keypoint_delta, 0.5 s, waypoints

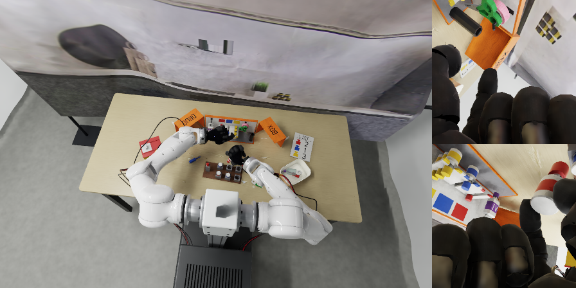R 98 1241 550, -31 95 5, 35 16 -92, 19, tips -36 -146 185, -18 -169 182, -25 -129 97, -21 -133 86, 2 -125 79. L 88 1203 671, 51 81 30, 82 -56 12, 28, tips -36 129 201, -15 162 195, -20 121 109, -9 124 99, 0 122 84. Camera 1372, 1 89 46, 100 -1 0

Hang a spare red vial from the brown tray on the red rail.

R571490526408435486387433521t500500500i500500500m500500500l500500500 L462475459554415506583450490t500500500i500499500r500500500
